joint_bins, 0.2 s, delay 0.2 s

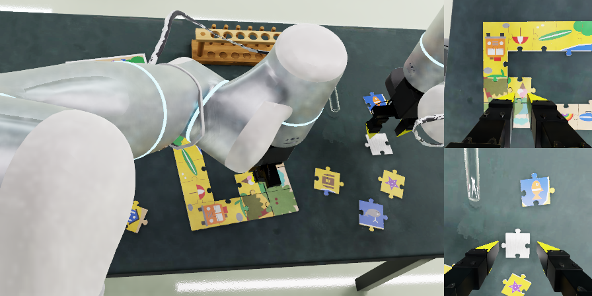R joints 39 -42 -40 110 -26 42 22, 638 -329 40, 0 0 -100, 9 -100 0, 64. L joints -37 -62 28 93 24 44 -140, 532 -11 51, 0 0 -100, 99 17 0, 17. Camera 145 206 850, 48 -16 -86, -7 -99 15

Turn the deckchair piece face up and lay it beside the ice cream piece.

128 128 128 128 128 128 128 195 128 128 128 128 128 128 128 48
